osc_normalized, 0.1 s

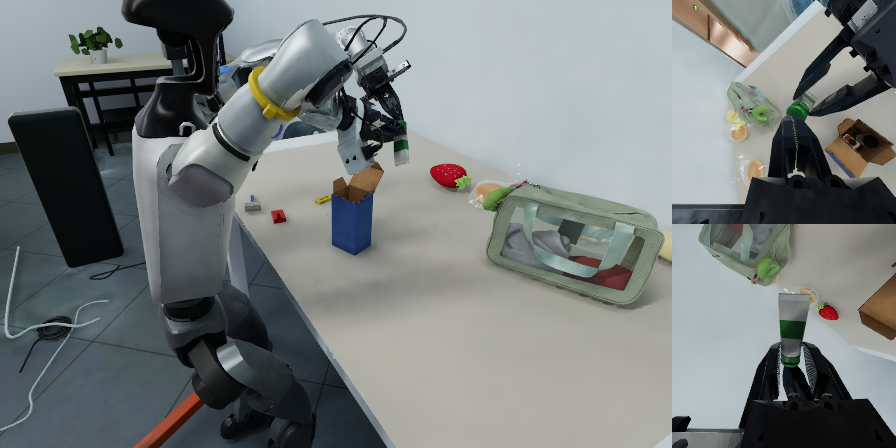R 345 -63 263, 91 -1 -41, -24 80 -55, 24. L 364 -41 288, 10 -77 -62, -82 29 -49, 0. Camera -60 -638 483, 38 77 -50, 90 -45 0

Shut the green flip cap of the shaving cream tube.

[0.028, 0.001, 0.015, 0.103, -0.027, -0.002, 0.49, -0.003, 0.074, 0.038, -0.012, 0.013, -0.009, 0.32]
